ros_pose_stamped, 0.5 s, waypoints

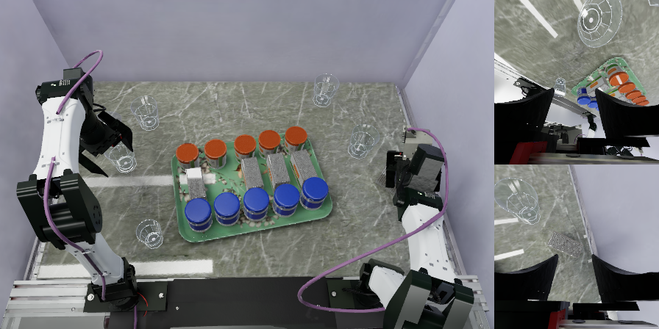R 281 -442 139, 74 -40 -54, -26 -91 33, 72. L 304 338 183, 9 1 -100, 79 -61 7, 86. Camera -180 23 962, 51 -2 -86, -2 -100 2
right_pose: {position: {x: 0.2814, y: -0.4415, z: 0.1387}, orientation: {x: 0.876, y: -0.042, z: 0.433, w: 0.208}}
right_gripper: {position: 0.0720}
left_pose: {position: {x: 0.3037, y: 0.3381, z: 0.1832}, orientation: {x: 0.895, y: 0.444, z: 0.044, w: 0.015}}
left_gripper: {position: 0.0859}

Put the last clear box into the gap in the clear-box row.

right_pose: {position: {x: 0.2841, y: -0.4479, z: 0.1373}, orientation: {x: 0.857, y: -0.295, z: 0.357, w: 0.226}}
right_gripper: {position: 0.0714}
left_gripper: {position: 0.0864}
